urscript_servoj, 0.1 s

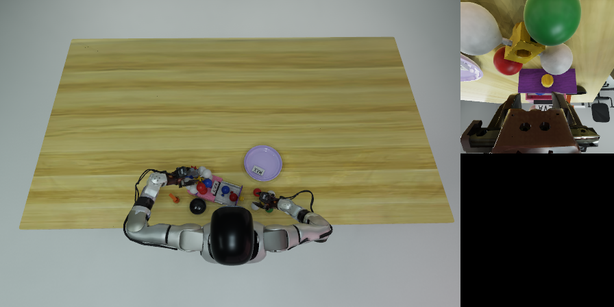R joints -17 -68 73 0 38 -21 19, 188 -107 75, 31 75 -58, -93 37 -2, 39. L joints -22 86 -40 -1 -58 -4 -56, 258 161 221, 29 -81 -51, 94 34 -2, 41. Camera -25 -7 1230, 36 2 -93, 1 -100 -2
servoj([-0.2988, -1.1918, 1.2777, 0.0049, 0.6584, -0.3619, 0.3246]) # right
rq_move(132) # right
servoj([-0.3826, 1.5058, -0.7018, -0.0117, -1.0187, -0.0687, -0.9737]) # left
rq_move(124) # left

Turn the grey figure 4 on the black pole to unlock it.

rq_move(128) # right
servoj([-0.3781, 1.5099, -0.6934, -0.0105, -1.0231, -0.0880, -0.9585]) # left
rq_move(117) # left
